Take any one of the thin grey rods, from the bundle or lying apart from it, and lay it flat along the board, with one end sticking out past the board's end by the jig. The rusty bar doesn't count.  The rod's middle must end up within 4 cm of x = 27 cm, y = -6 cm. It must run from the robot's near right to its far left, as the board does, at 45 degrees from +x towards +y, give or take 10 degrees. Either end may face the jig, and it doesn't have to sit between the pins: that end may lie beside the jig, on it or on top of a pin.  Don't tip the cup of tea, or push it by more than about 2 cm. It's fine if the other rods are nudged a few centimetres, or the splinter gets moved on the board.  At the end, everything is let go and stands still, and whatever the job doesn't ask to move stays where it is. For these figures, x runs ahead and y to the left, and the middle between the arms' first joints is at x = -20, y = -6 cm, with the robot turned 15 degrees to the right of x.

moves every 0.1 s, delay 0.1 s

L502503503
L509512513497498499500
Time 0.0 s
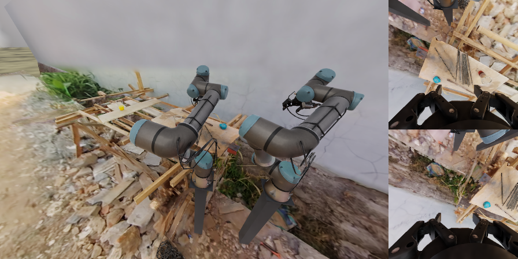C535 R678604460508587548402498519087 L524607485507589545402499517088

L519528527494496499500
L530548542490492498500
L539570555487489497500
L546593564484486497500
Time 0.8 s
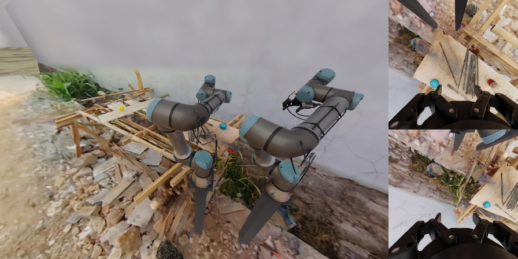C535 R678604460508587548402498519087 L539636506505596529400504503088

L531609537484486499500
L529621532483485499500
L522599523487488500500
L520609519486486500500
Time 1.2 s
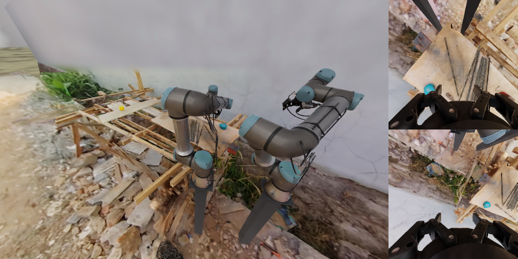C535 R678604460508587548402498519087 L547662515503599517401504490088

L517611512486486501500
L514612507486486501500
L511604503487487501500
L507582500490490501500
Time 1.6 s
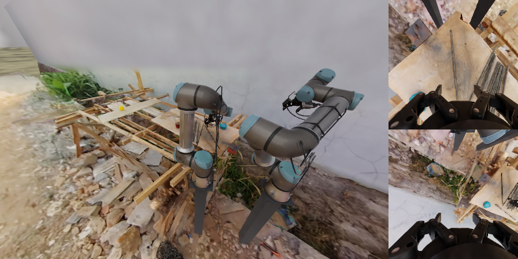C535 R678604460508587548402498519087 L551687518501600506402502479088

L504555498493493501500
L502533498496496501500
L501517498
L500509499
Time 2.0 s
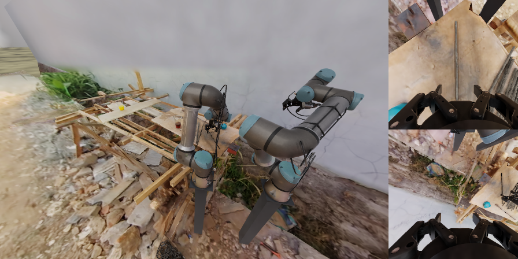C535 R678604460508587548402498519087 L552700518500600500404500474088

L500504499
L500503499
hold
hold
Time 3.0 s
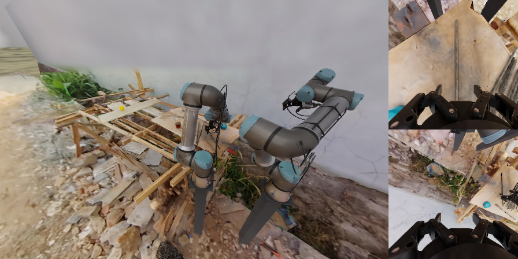C535 R678604460508587548402498519087 L552701518499600500404499473088

L500512500500500499460
L500514500
L500514500500499500460
L499512500500499500475
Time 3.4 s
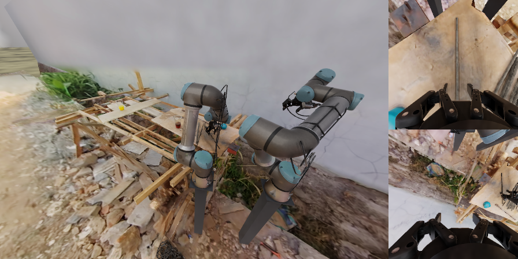C535 R678604460508587548402498519087 L552704518500600500404500473047

L499510500500499500485
L499507500500500500460
L499505500500500500467
L499503500500500500468
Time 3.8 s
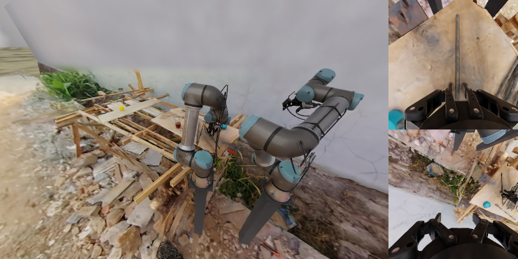C535 R678604460508587548402498519087 L552706518500600500404500473032

L500502500500500500468
L500501500500500500483
hold
hold
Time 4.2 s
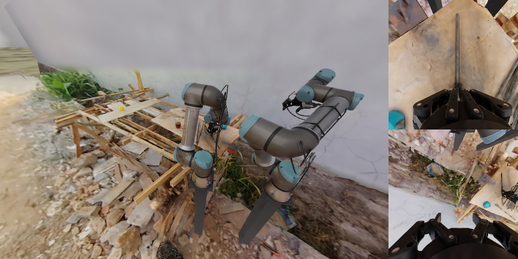C535 R678604460508587548402498519087 L552706518500600500404500473005

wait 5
L500496500
L500492500
L500486500
L500481500
L500478502
L500479501
L500482501
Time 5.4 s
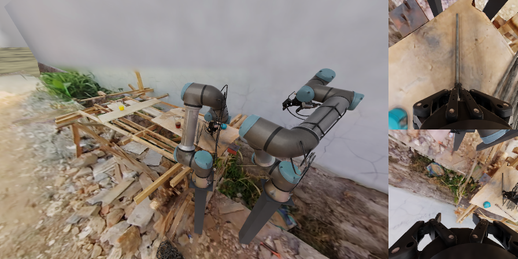C535 R678604460508587548402498519087 L552703518500600499404500473005

L500486501
L500490501
L501493502
L501495502
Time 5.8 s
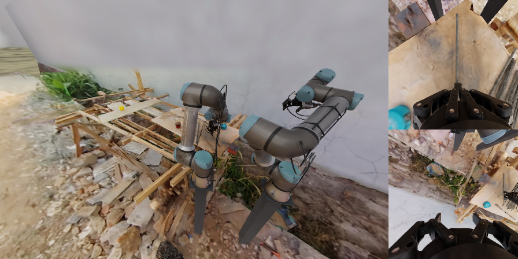C535 R678604460508587548402498519087 L552700518500600499404500473005

L501496502
L500497501
L500498501
hold
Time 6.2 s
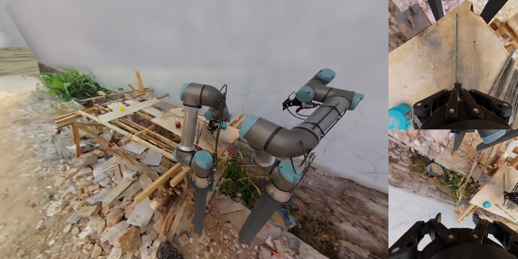C535 R678604460508587548402498519087 L552699518500600500404500473005

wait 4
L502501498500499500496
L506501494500496500496
L513500488500491500496
L520500479500486500496
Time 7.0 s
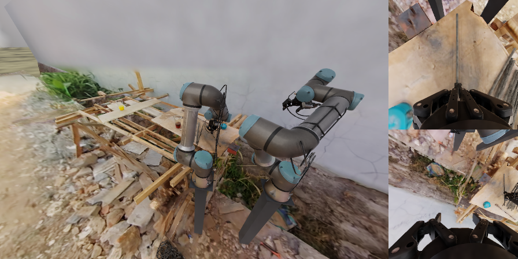C535 R678604460508587548402498519087 L553699517500600500404500471005

L527500472500481500496
L532500465500477500496
L534500460500474500496
L535500457500472500496
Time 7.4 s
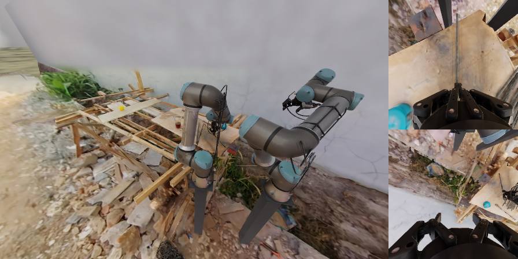C535 R678604460508587548402498519087 L559699511500600500410500456005

L533501456500471501496
L531501457500472501496
L526501460500474500496
L521501466500478500496
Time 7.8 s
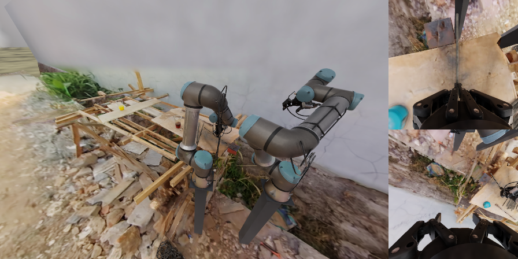C535 R678604460508587548402498519087 L567699501500600500423500436005

L515501474500484500496
L510501483500489500496
L506501490500494500496
L503501494500497500496
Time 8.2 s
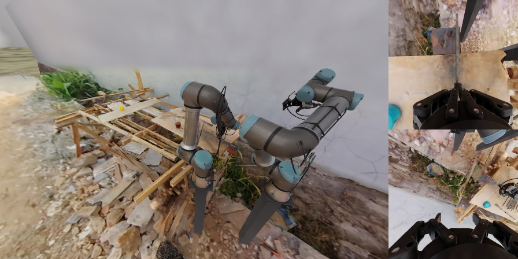C535 R678604460508587548402498519087 L571699495500600500432500427005

L501501497
L501501498
hold
hold
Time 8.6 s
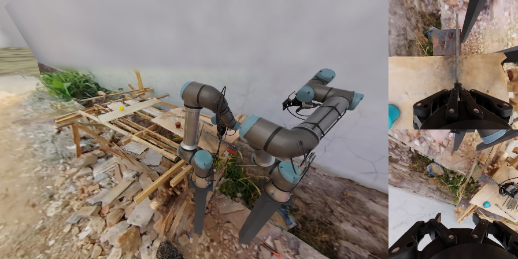C535 R678604460508587548402498519087 L571699494500600500433500426005

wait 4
L499502500
L499505500
L499507500
L499507500
L500508500
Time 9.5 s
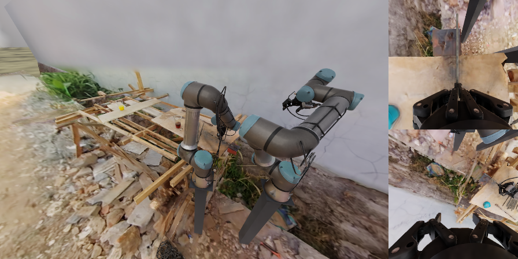C535 R678604460508587548402498519087 L571700494500600500433500426005

L500508500
L500508500
L499507500
L499507500
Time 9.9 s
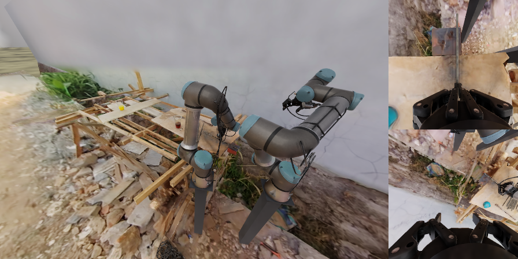C535 R678604460508587548402498519087 L571702494500600500433500426005

L499506500
L499506500
L499506500
L499505500
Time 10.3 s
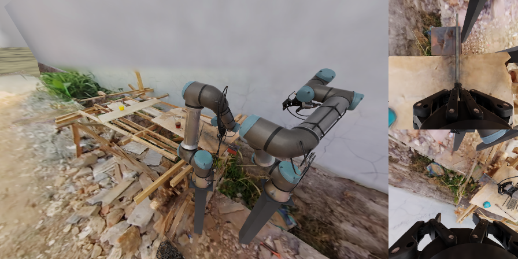C535 R678604460508587548402498519087 L571703494500600500433500426005

L499505500
L500505500
L500505500
L500506500
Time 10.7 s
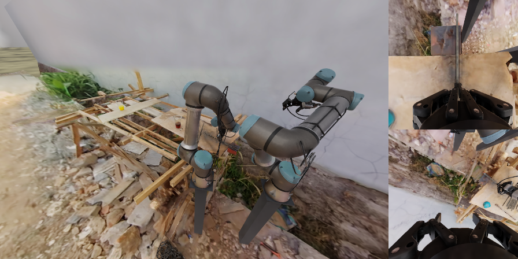C535 R678604460508587548402498519087 L571704494500600500433500426005

L499506500
L499506500
L499505500
L499504500500500500518
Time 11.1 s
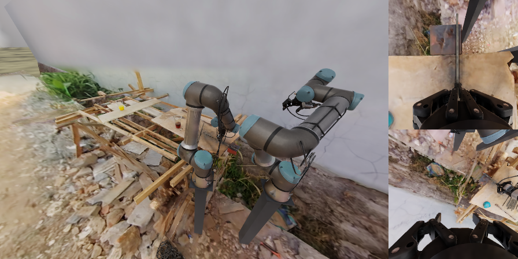C535 R678604460508587548402498519087 L571705494500600500433500426005

L499503500500500500518
L499502500500500500518
L500502500499500500518
L500501500499500500505
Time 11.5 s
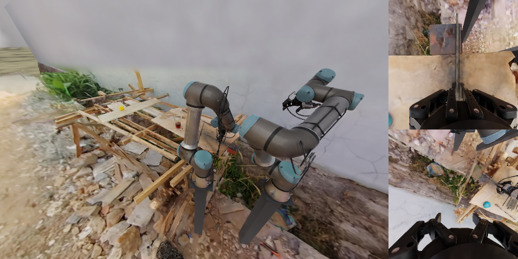C535 R678604460508587548402498519087 L571706494500600500433501426023

hold
hold
hold
hold
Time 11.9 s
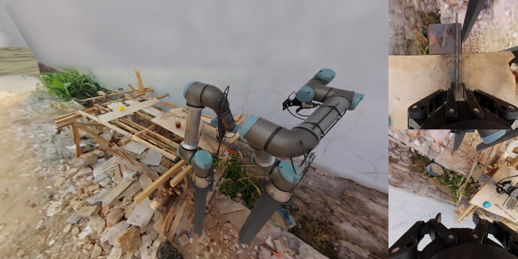C535 R678604460508587548402498519087 L571706494500600500433500426022

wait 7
L500496501
L502484505
L504467511
L506445516
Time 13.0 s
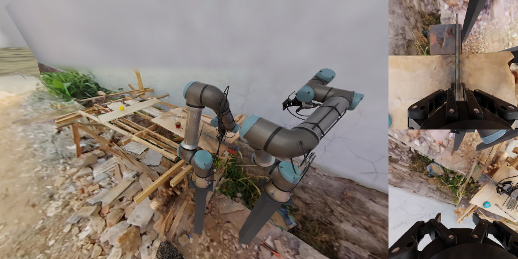C535 R678604460508587548402498519087 L572704495500600500433500426022

L505423519
L503403518
L498388515
L492379509
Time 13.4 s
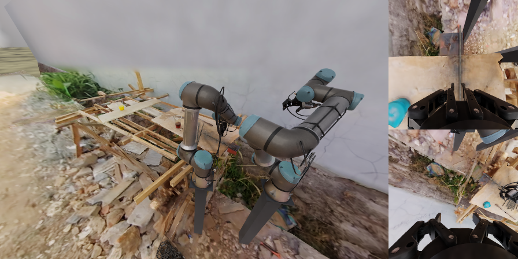C535 R678604460508587548402498519087 L573685499500600500433500426022

L486378502
L482385495
L481400491
L483424490
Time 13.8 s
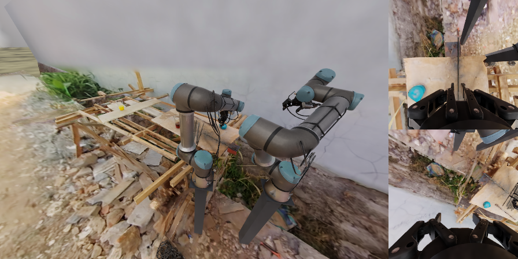C535 R678604460508587548402498519087 L570657500500600500433500426022

L488450492
L492470495
L495484498
L497492499
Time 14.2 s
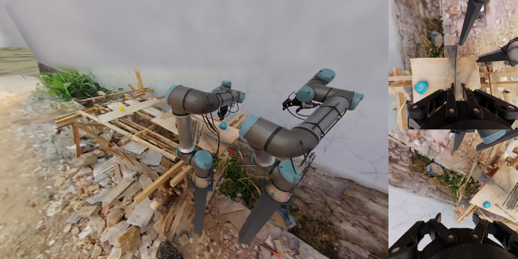C535 R678604460508587548402498519087 L567646498500600500433500426022

L499496500
hold
hold
hold
